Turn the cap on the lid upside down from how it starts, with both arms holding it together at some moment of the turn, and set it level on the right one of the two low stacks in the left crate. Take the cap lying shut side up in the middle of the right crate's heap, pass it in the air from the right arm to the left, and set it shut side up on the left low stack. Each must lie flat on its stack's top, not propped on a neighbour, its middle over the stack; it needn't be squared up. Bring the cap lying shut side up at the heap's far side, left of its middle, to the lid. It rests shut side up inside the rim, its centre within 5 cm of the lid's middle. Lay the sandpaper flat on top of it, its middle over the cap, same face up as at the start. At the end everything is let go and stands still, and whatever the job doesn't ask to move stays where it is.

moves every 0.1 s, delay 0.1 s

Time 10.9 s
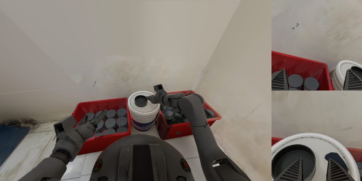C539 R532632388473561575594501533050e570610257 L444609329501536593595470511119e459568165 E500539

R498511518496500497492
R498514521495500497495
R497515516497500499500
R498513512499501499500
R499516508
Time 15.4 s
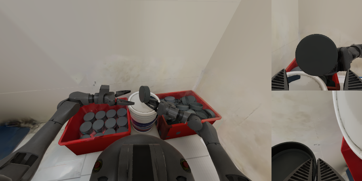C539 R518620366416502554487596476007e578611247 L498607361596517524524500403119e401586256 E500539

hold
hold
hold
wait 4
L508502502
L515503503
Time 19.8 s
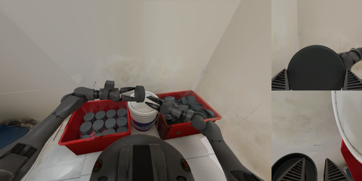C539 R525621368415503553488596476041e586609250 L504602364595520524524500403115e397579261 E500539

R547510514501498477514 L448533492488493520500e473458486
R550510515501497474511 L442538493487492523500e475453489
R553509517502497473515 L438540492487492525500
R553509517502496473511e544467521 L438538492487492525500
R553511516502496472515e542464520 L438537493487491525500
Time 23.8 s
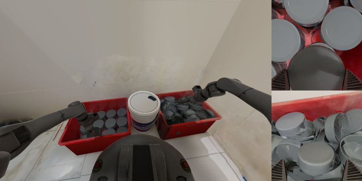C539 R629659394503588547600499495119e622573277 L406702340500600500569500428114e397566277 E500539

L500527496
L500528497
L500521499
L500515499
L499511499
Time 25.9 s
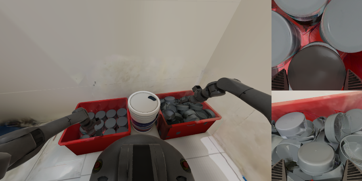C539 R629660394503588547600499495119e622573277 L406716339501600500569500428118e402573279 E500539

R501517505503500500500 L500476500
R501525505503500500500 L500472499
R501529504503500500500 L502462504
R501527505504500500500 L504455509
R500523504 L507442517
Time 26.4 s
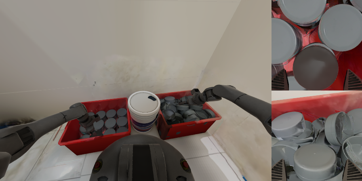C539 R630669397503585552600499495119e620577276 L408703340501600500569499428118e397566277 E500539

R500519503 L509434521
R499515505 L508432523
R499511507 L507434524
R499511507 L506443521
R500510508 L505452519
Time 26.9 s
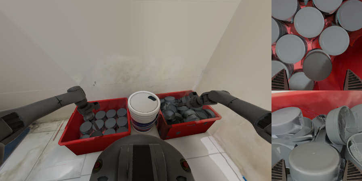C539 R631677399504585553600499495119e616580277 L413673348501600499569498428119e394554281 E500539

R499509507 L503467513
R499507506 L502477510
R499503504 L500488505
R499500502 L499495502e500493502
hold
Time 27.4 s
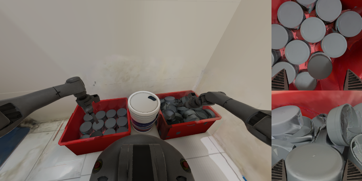C539 R631681402503585553600499495119e613581281 L414661353501600500569499428119e393547283 E500539

L499497502
L500498501
hold
hold
R500500500501500500495
R500500500501500500495
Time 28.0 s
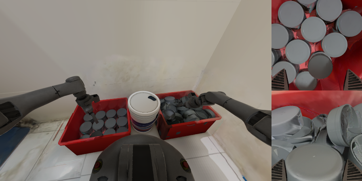C539 R630681402503585553600499495118e613581281 L414661353501600500569500428119e393546284 E500539

R501500499500501500490
R501499501500501500490
R500500501500500500490
R500499501500500500490
R500499500500500500495
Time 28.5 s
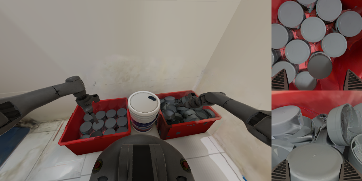C539 R630681401504585553600499495105e613581280 L414661353501600500570499428119e393546284 E500539

R500500500500500500495
R500500500500500500495
R500500500500500500505
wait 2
R500493500 L504498501501500499500
R500486500 L508496503
R500480500 L516493504503500497500
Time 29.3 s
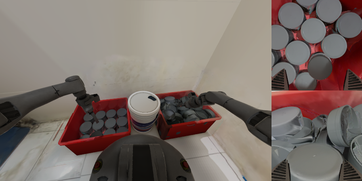C539 R630679402503585553600499495105e614581280 L415660354501600501570500428119e393546283 E500539

R501477499 L523489506504501495500
R501467499 L531486506505502493500e495497492
R501458499 L536482508506501492500e495498492
R497454499501499499500 L538478512507501492500
R493452499502498498500 L541480509507502491500
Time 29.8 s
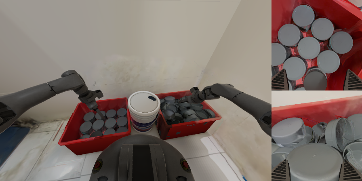C539 R630663402503584553600499495105e619576278 L429651359512599511569499427119e391546280 E500539

R479458496505494495500 L544481508507502490500
R469462494508491492500e515500472 L543482507507502491500
R453470491511487490500e513505464 L544483507506502491500
R443480487513485488500 L545482507506502491500
R437482486514484487500 L545481508507502490500
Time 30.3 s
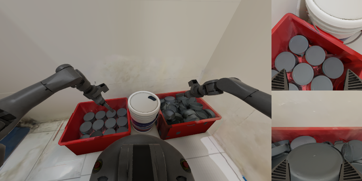C539 R615641402505575566599487508105e626573268 L450638366528593524567499425119e391550277 E500539

R438477488514484487500 L546481508507502490500
R437476490514484488500 L546482508507502490500e503513499
R436477491515484488500e495516482 L547480509507502490500e504511501
R433482489514484488500e490523485 L544477514508502491500
R431488486513485489500 L546477513508502490500
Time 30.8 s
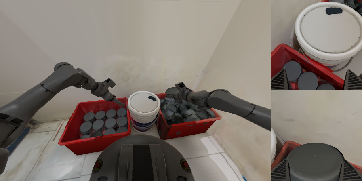C539 R585627399499553585587459527104e629576256 L472627372543583535565499424119e392558276 E500539

R430490488513485490500 L547476511508502490500
R430486491514485490500 L547477510508502490500e508514503
R430485493514486490500 L546477510507502490500e507510504
R430487494514486490500e480524502 L542477512507501491500
R433488495514486490500e480522503 L538479511507502492500
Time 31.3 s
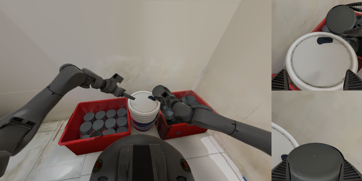C539 R552621394485532593568435534104e623585254 L493615378556570545563499422119e396565278 E500539

R435494492512487491500 L535481509506502492500e506507503
R447494495510489493500 L526486508505501494500
R456492497508491495500 L521487507504500495500
R470494499506494496500 L515491505503500496500
R479497499504496497500 L511495502502501497500e499497501
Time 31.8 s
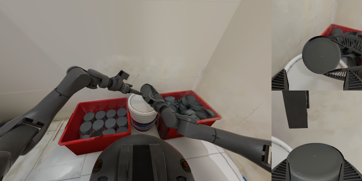C539 R526618391470518594551420531104e615592257 L507607382564559549561500421119e400569280 E500539

R490499499 L505498502e497494501
R495500499 L499498503
R498501499 L499498502
R498502499
R498502499
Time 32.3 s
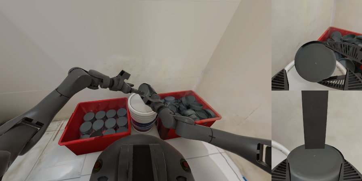C539 R522617391468516594549418530104e614593258 L509607383565557549560500420119e399568280 E500539

R498502499
R498501499
hold
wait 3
L505505505
L510509510499501500500
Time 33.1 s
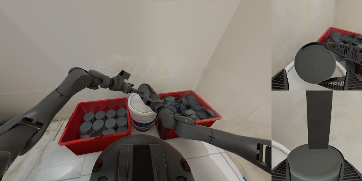C539 R522617390468516593549418531104e614593258 L509607383565557549560500420119e400568281 E500539

L517514516499502500500
L522514521499502500500
L520511518
L515506514500501499500
L512506509e508497511
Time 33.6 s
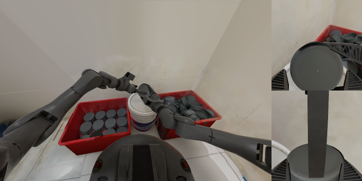C539 R522617390468516593549418531104e614593258 L517614390566559547559498419119e406569288 E500539

L510506508e507497509
L508503507
L508504506
L505503504
L502501502
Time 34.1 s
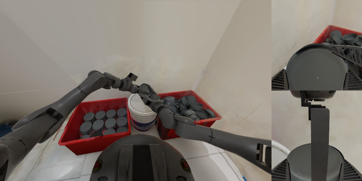C539 R522617390468516593549418531104e614593258 L521617393567558546558497419119e409568292 E500539

L500500501500501501495
L500501501500501501495
L499500501500500500492
L499500501500500500492
L499500501500500500495
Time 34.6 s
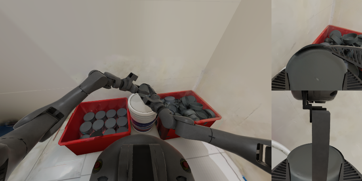C539 R522617390468516593549418531104e614593258 L521617393567558545558497418114e410568292 E500539

L499500501500500500495
L499500500500500500506
L499500500
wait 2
R500500500500500500517
R500500500500500500517
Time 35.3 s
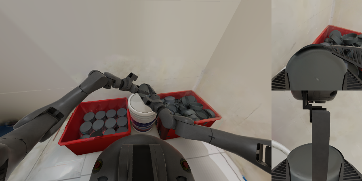C539 R522617390468516593549418531106e614593258 L521617394567558545558497418114e409568292 E500539

R500500500500500500512
hold
hold
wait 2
R502499495 L496496496
R503498489 L491491493
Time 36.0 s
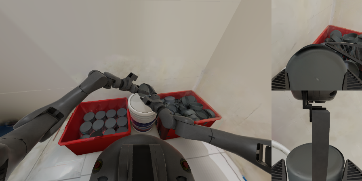C539 R522617390468516593549418531119e614592257 L521617394567558546558497418114e409568292 E500539

R507498483 L482489487
R510498479 L476488484499500501500
R515499481499501501500 L463500482496499505500
R517501484498502501500 L455511482494499507500
R528506490495504503500 L444520482493499509500
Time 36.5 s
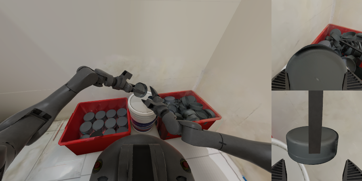C539 R525616382468516593550419531119e620589252 L509612388565561544558497419114e401563286 E500539

R538509494493505506500 L437523481492498510500
R548513496491506508500 L434524480492498511500
R554516496489507508500 L434524480492498511500
R556516496489507508500e521470481 L433525481492498511500
R555515496489507508500e519468481 L433523483492497511500
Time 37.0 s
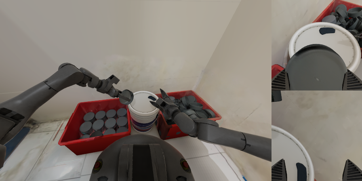C539 R546619381475525593563431536119e629578246 L480623377553577536560495420114e392552278 E500539

R548525490488506507500 L432522484493497511500
R543520492490505506500 L432521483493498511500
R536512497493505504500 L432521483492498511500
R531508499495504503500e507479496 L433519485493497511500
R525506499496503503500e503490491 L434518486493497511500
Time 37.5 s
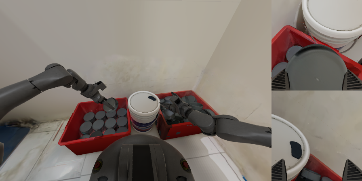C539 R567625380480537591574445539119e636562242 L447636367537590525564495423114e387542272 E500539

R520518491493502503500 L435519484493498511500
R520522489492503503500 L435518485493498510500
R522518492493503503500 L435518485493498510500
R528518493493504505500e497506481 L435518485493498510500
R533521491491504506500e494517474 L437518485493498510500
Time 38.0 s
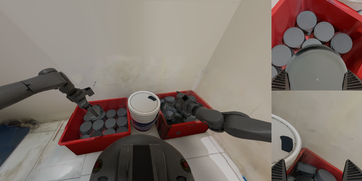C539 R578626381482541589579453538119e637559238 L415647358519597513567497426114e386537271 E500539

R545524490489507507500 L439521484494498510500e501506502
R554523492488508508500 L443524484494498509500e502509503
R557522493487508510500e491521483 L455534480494498507500
R559520494488509510500e491521490 L464537482495499505500
R560513499489510510500 L472540484497500504500
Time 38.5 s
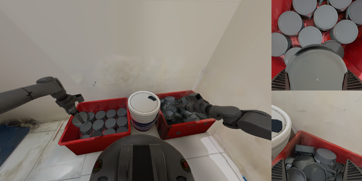C539 R600635378484556582588472537119e634566229 L387659349504600503570499428114e387540272 E500539

R559512500489509509500 L477543485497500503500
R558512500489508509500e499506515 L484549484
R557510500489508509500e499507520 L488552485
R552508501491508508500 L492554483
R547506502492507507500 L493555482
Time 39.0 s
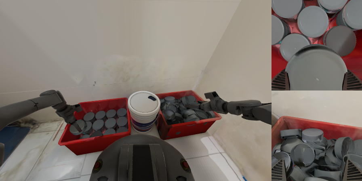C539 R628643377484568571596494527119e633570234 L377681343500600500570500428114e389549274 E500539

R537504502493505506500 L494549484
R532499504495504505500e498506521 L496543486
R522497504498503503500e495512516 L498531490
R513497505499503503500 L499522493
R506500501 L500511496
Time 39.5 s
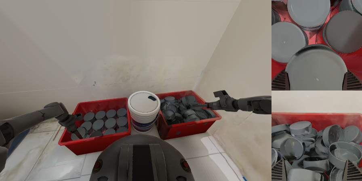C539 R643646377483574565598504520119e633570243 L374700338501600500570500428114e393558277 E500539

R504498501 L501505498e501506497
L500502499
L501504495
L499503495
L499501497
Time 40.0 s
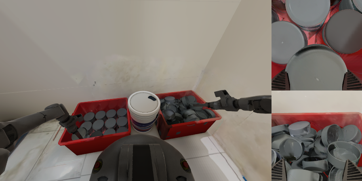C539 R644646377483574565598505520119e633570244 L374702338501600500570499428114e394561277 E500539

hold
hold
hold
hold
hold
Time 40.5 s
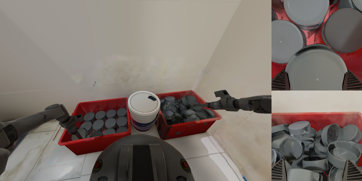C539 R644646377483574565598505520119e633570244 L374702337501600499570499428114e394561276 E500539

hold
L499504497
L500509494
L501515491
L502518490
L503523493
L503526497
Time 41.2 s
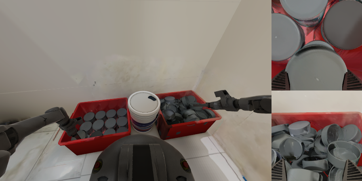C539 R644646377483574565598505520119e633570244 L373708334500600500570500428114e395564276 E500539

L504525499
L504522503
L504516503
L504511504
L503508503
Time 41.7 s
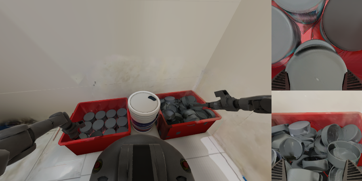C539 R644646377483574565598505520119e633570244 L374718332500600499570499429114e401570281 E500539

L502507503
L502504503
L502501503
L502500502
L501500502
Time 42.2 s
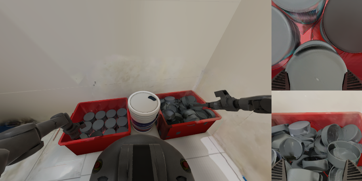C539 R644646377483574565598505520119e633570244 L374720333500600499570499429114e404572283 E500539

L501500502
hold
hold
hold
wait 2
L500500500500500500514
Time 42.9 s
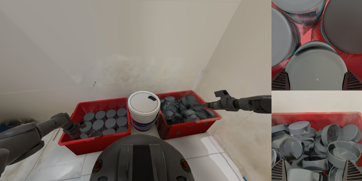C539 R644646377483574565598505520119e633570244 L374720333501600499570499428114e404572284 E500539

L500500500500500500507
L500500500500500500505
hold
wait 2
L500493500
L500485500
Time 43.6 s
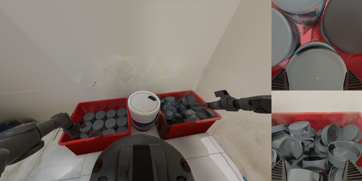C539 R644646377483574565598505520119e633570244 L374720334501600500569499428118e404571283 E500539

L498477498
L498473497
L500466500
L502460503
L505448509
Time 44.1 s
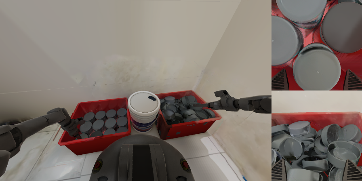C539 R644646377483574565598505520119e633570244 L375707335501600500569499428118e395563276 E500539

L507438513
L507432518
L507432518
L506434518e492476493
L506437518e495479495
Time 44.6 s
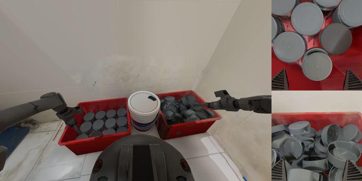C539 R644646377483574565598505520119e633570244 L380677341501600499569499428118e388548272 E500539

L506451511
L505458511
L503470509
L502480506
L501491502
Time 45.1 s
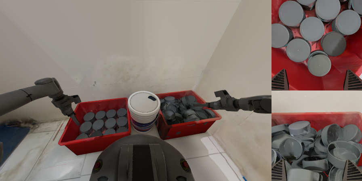C539 R644646377483574565598505520119e633570244 L382656347501600499569499428118e387541271 E500539

L501497501
hold
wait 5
B501498506
B502495512
B502492516
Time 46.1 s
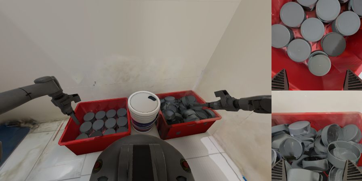C539 R644646377483574565598505520119e633570245 L382655347501600500570499428118e387540271 E500539

B502490519
B503488519
B503487519
B503486519
B503486519
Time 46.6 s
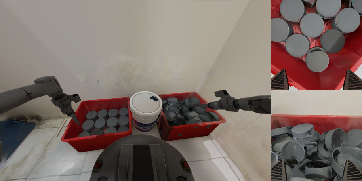C538 R642642380483574565598505520119e631567247 L380651350501600500570499428118e385537273 E500539

B503486520
B503486519
B503486520
B503485519
B503485519
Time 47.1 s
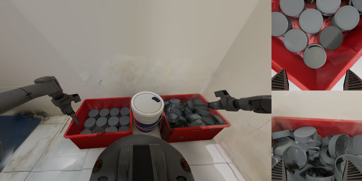C539 R643645372483574565598505520119e632570239 L381654342501600500570499428118e385540266 E500539

B503485520
B503486519
B503486519
B503486519
B503486520
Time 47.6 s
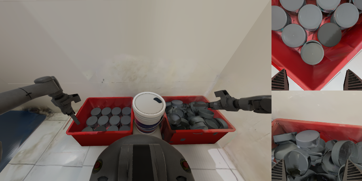C538 R642641377483574565598505520119e631565244 L380650347501600500570499428118e385535271 E500539

B503485520
B502486520
B502486519
B502486519
B503486519
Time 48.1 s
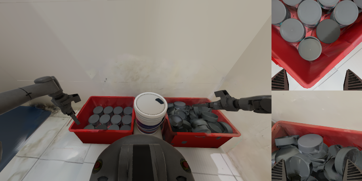C539 R644644377483574565598505519119e631568244 L381652349501600500569499428118e385538272 E500539

B503485519
B503485520
B503485520
B503485520
B502486519
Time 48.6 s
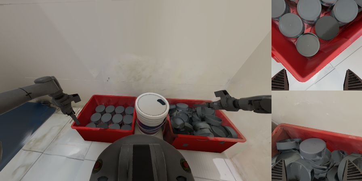C538 R640643376483574565598505520119e629567243 L378651345501600500570499429118e383537268 E500539

B502486519
B502486519
B503486519
B503485519
B503485519
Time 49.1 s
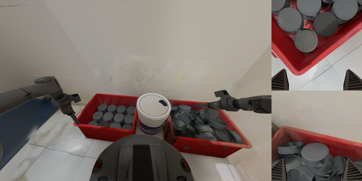C537 R641640381482574565598505521119e631564247 L379649347501600500571499429118e385535271 E500539

B502485519
B502485520
B502486520
B502486520
B502489514
